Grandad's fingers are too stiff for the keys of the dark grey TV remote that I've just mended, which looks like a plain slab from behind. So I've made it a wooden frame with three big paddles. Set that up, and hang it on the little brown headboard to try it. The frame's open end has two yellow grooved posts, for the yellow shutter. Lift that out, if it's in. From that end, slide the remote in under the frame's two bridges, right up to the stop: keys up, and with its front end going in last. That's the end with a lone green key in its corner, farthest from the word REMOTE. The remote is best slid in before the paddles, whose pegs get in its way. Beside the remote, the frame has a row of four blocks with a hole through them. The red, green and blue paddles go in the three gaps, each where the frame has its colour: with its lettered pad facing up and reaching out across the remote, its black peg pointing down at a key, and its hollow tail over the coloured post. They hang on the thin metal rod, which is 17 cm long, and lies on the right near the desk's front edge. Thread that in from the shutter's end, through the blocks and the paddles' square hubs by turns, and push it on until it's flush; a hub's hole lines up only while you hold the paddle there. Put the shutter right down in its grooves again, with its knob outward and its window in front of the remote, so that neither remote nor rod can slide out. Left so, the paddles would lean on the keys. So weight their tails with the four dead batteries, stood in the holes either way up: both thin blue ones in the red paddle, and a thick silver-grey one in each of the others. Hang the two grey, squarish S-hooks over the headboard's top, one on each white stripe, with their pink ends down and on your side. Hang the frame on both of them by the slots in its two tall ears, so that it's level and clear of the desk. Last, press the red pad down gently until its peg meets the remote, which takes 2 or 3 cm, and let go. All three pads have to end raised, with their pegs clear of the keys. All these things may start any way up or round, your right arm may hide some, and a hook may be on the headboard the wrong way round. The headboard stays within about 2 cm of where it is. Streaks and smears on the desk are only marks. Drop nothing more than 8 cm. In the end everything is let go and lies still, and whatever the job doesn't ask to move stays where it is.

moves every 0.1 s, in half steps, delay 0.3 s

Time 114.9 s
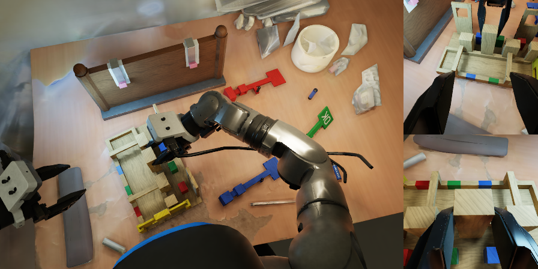C570 R476651291426553458453504588030e545616281 L448631277566553553563499423052e432605209

R502504509
R502506509
R502510509
R502508507
R504506507
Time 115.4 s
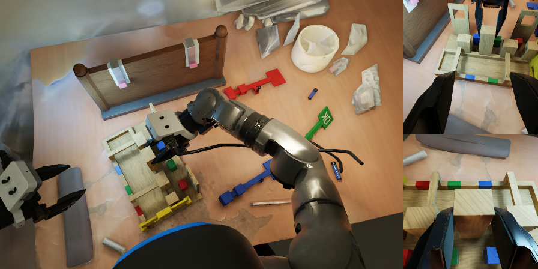C570 R475651292427552455449503586030e542616282 L448631277566553553563499423052e432605209

R504506507
R504506507
R504506507
R504506507
R504506507
R504506507
R504506507
R504506507
R504506507
R504506507
R504506507
R504510507
R504514507
R504514507
R504514507
R504514507501506498490
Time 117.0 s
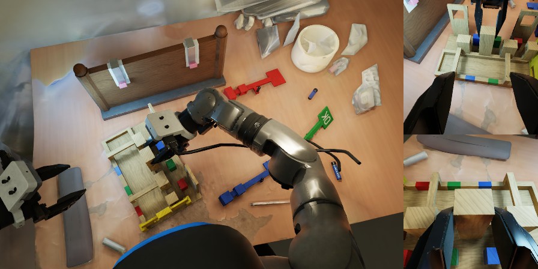C570 R475651292427551454448502586030e541616282 L448631277566553553563499423052e432605209

R504514507501506498490
R504512507501506498490
R504514507501506496490
R506514508501506496490
R506514508501506496490
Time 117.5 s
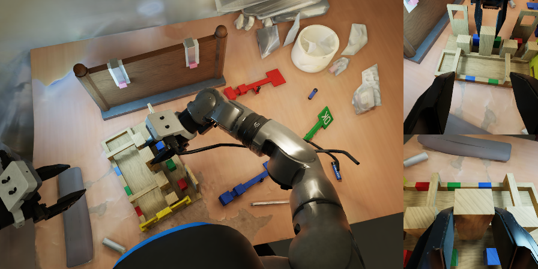C570 R475651292427550454448502585030e541617281 L448631277566553553563499423052e432605209

R506514508501506496490
R506514508501506496490
R506514508501506496490
R506514508501506496490
R504514507501506496490
R506514508501506496515
R506514508501506496515
R504512507499506496512
R500494508
R500492508
R500492508
R498490508
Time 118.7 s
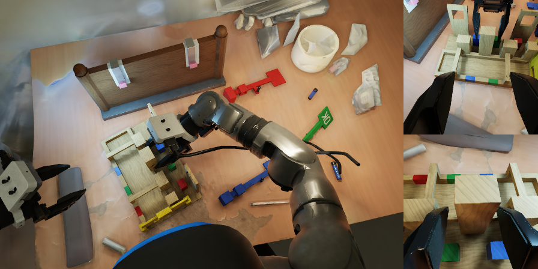C570 R476654292428553456450504586043e541617281 L448631277566553553563499423052e432605209

R505480512 L519520514503504497500
R510470515 L537540525504508495500
R512464516 L544552529504510495500
R517452515500502506500 L548554528503510497500
R520442518500502506500 L554552530503510497500
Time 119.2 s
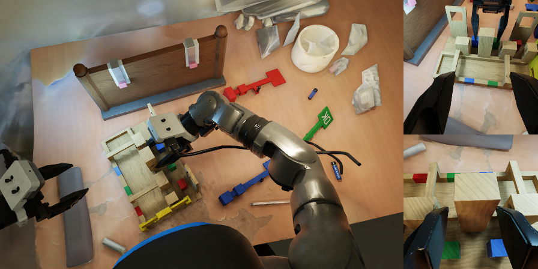C570 R477654293428554456450504587043e543616281 L452633279569550552561499421052e433608211

R520440516500502506500 L554548528503510497500
R529446492498508506500 L557544527503510497500
R540446470500516506500 L561540528503510497500
R544448454500518506500 L563536526504510495500
R543448452502520509500 L541524516501506498500
